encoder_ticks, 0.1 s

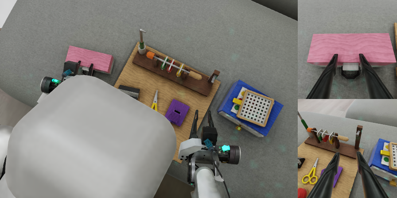R joints -3 -40 31 -31 28 -18 21, 262 -115 153, 85 39 -34, 42 -91 0, 25. L joints 8 14 -8 -3 -22 23 8, 245 216 44, 85 21 -49, 27 -96 5, 32. Camera 114 -53 1007, 14 8 -99, 49 -87 0
2014,1590,2398,1695,2366,1843,2288,25,2143,2210,1957,2011,1796,2309,2140,32

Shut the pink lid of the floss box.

2014,1590,2398,1695,2366,1843,2288,26,2188,2220,1956,1936,1803,2325,2173,33
